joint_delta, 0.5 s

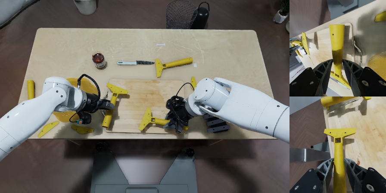R joints 5 -46 -35 -95 64 26 39, 361 -82 76, -15 48 -87, 96 -12 -23, 25. L joints 47 -27 -30 -100 58 -51 -23, 412 159 79, 17 -52 -83, 14 85 -51, 24. Camera 154 11 851, 38 1 -93, 6 -100 2

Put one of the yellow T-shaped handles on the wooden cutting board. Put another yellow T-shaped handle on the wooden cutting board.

R468485493528492473488490 L517482511529550513541490
